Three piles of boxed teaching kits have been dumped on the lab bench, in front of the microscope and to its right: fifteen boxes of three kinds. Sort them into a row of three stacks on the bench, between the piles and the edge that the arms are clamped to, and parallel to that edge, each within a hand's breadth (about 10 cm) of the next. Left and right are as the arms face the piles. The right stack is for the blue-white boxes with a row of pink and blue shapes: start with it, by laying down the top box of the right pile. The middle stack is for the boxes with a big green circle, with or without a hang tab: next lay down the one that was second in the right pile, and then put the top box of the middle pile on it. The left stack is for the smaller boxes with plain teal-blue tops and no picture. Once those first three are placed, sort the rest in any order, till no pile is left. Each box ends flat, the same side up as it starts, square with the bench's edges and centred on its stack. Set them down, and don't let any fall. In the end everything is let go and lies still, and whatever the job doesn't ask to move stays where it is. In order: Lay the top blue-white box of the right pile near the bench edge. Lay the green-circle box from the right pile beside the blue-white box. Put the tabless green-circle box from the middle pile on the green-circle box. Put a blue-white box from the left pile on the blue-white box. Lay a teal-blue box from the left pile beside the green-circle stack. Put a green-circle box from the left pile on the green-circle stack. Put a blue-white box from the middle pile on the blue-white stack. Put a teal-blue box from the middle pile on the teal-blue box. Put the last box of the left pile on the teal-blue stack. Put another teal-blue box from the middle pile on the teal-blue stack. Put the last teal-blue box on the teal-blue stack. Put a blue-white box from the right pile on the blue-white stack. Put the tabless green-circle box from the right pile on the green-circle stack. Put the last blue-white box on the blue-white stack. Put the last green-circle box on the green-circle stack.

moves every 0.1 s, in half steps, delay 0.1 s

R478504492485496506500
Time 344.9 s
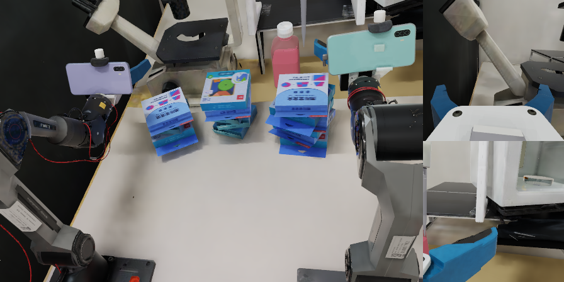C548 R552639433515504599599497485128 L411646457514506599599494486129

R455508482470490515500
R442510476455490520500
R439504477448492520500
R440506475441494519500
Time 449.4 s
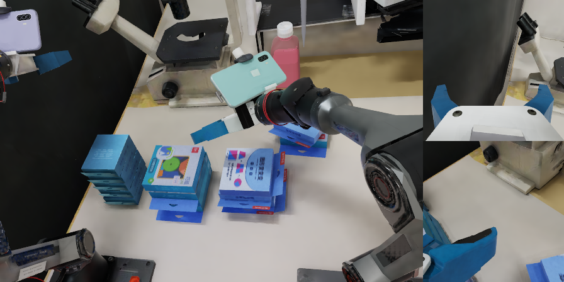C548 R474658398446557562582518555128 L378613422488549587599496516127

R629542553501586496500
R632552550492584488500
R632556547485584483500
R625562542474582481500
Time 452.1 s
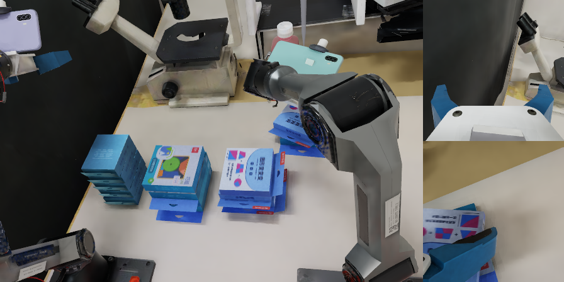C548 R525679420539576551580499440128 L378613422488549587599496516128

R497542500
R497518503
R499506502
R498504499500502500496
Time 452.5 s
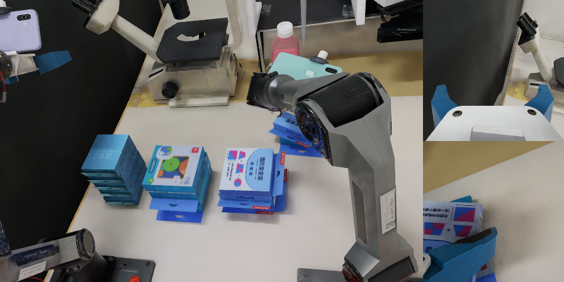C548 R525685420539576551580500439128 L378613422488549587599496516128

hold
hold
hold
hold
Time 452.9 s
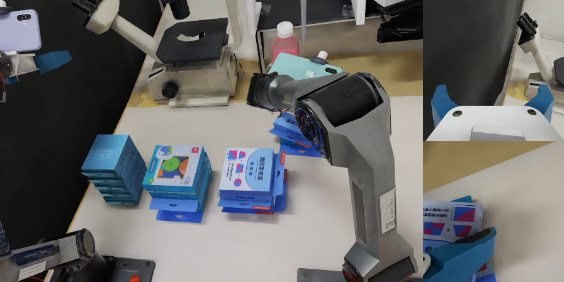C548 R526685420539576551579500439125 L378613422488549587599496516128

hold
R500500500500502500460
R500500500500500500460
R500502500500500500460
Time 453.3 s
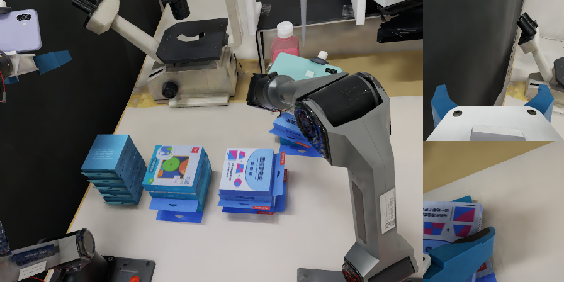C548 R526685420540576551579500439122 L378613422488549587599496516128

R498502499500500500460
R498502499500500500460
R500474500
R500448500
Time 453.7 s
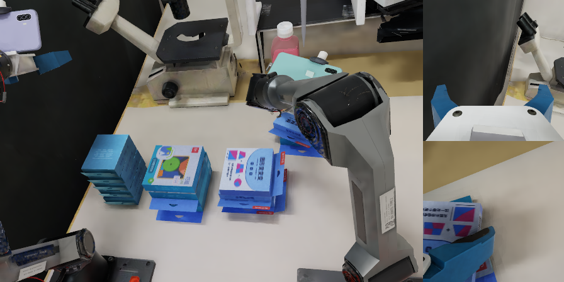C548 R526685420540576551579500439121 L378613422488549587599496516128

R490402490503490497490
R481362482509482495463
R449362451512472494463
R424384423513468497463
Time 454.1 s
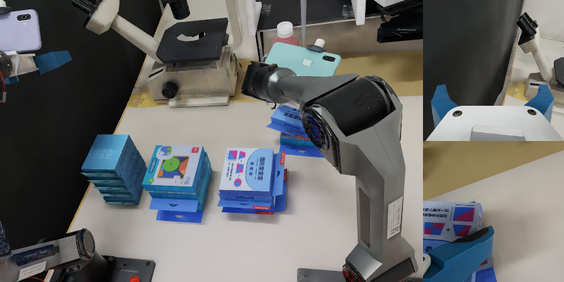C548 R523673417539575554582498443119 L378613422488549587599496516128

R404418396508464499490
R400438385504462498490
R398460381503462500490
R399476380502464501490
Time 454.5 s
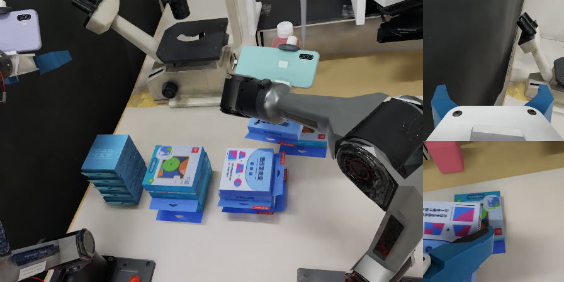C548 R507660402527572564592499462118 L378613422488549587599496516128

R402498382497468503490
R405510385496472505490
R433532418496482505490
R462550446493492505490
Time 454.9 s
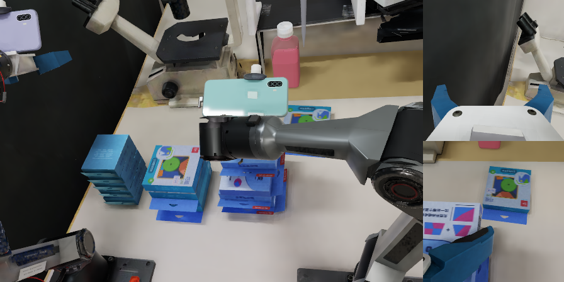C548 R489661382514573567598498482118 L378613422488549587599496516128

R486536476496500505490
R493516489
R494500498
R494494501
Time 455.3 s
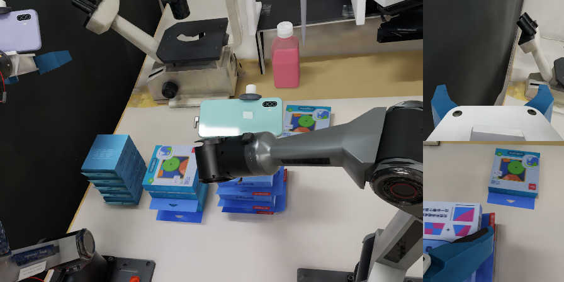C548 R487667377513575565598498483118 L378613422488549587599496516128

R497494500
R497494500
R497494500
R497494500
R499494502
R500496500
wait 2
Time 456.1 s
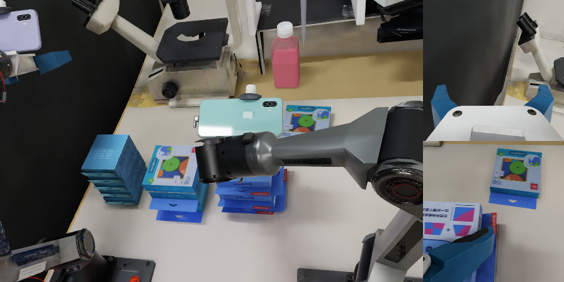C548 R486667377512575565599499483118 L378613422488549587599496516128

hold
hold
R500508500499498502490
R498516499496498505490
R497514500497498503514
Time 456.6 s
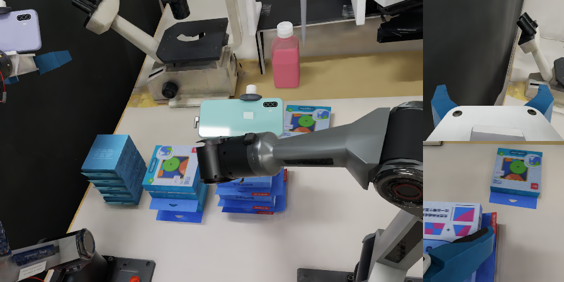C548 R486667377511575565599500484118 L378613422488549587599496516128

R499510502499500502511
R505476504505502504510
R509448508512502504500
R529442528534494515500
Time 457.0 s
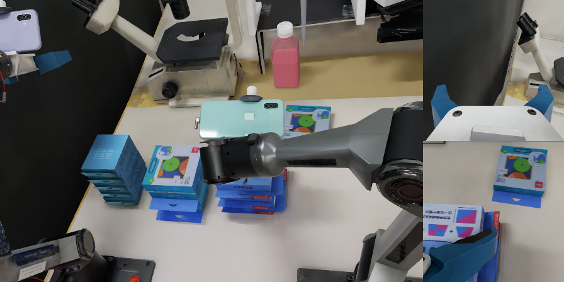C548 R485667377508575566599503485128 L378613422488549587599496516128

R544448551552486524500
R555474565554484531500
R550490569548486533500
R544498564532492534500
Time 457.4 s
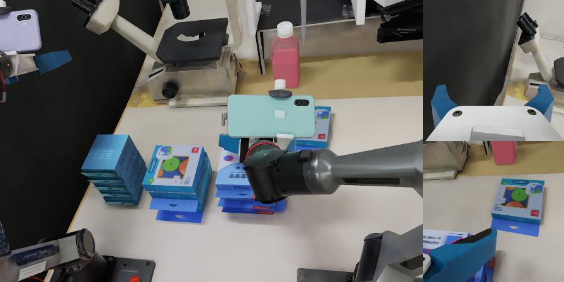C548 R495661386493553584598521495128 L378613422488549587599496516128

R539500560519496534500
R539504557505500529500
R540508555491502527500
R544520556476502517500
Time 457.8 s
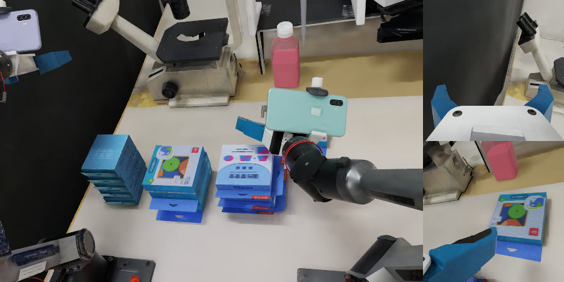C548 R501661395484546587593537497128 L378613422488549587599496516128

R547532559463502511500
R549536560455500505500
R547542559450496501500
R548546555448496491500
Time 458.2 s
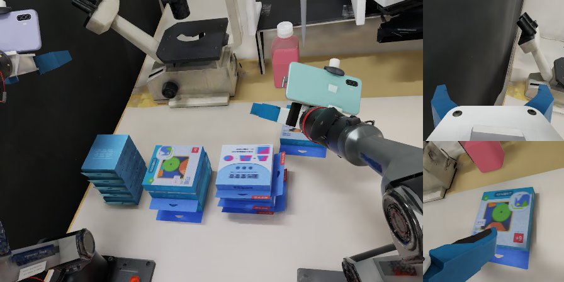C548 R509667405481564575590541488128 L378613422488549587599496516128

R551550551445498482500
R558554552446502464500
R564558554449508451500
R564562552462512451500
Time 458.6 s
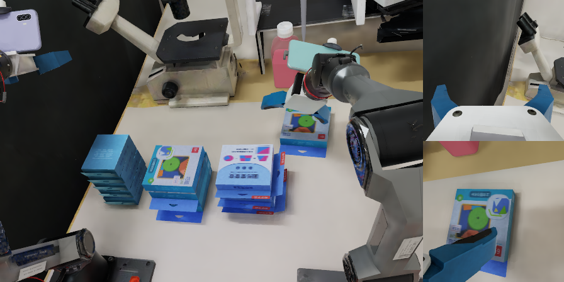C548 R518675414493585551596520480128 L378613422488549587599496516128

R554566544474514459500
R534546528487510474500
R517524517494506488500
R504506511
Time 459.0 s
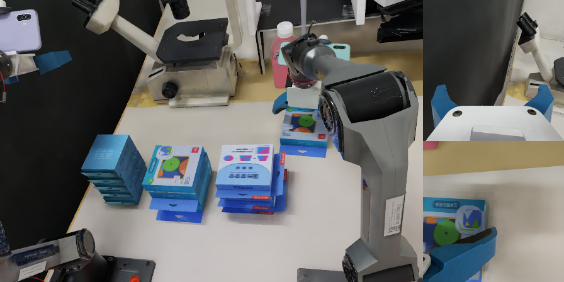C548 R524683418511590541596501474128 L378613422488549587599496516128

R500500510
R498502509
R498502509
R499502507
